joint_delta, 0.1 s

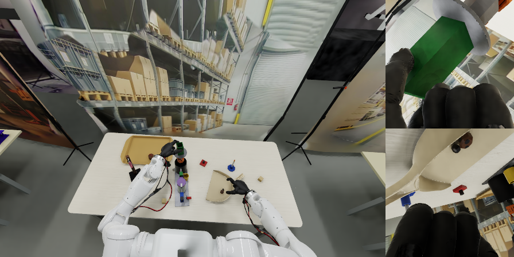R joints -97 -22 63 -90 -18 -26 -16, 412 -286 108, 8 87 -49, -100 7 -4, 70, tips -12 -94 211, -1 -181 206, -3 -123 128, 10 -123 116, 29 -121 107. L joints 68 -58 -61 -101 12 16 -1, 576 70 312, 32 -93 -17, 95 33 0, 38, tips -9 119 223, -8 166 206, -14 122 126, 0 125 114, 14 123 106. Camera -74 -20 1255, 66 1 -75, 5 -100 3

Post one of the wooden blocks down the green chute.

R479535505505481499483501t500500500i500500500 L500500500500500500500492t499500500i500500500
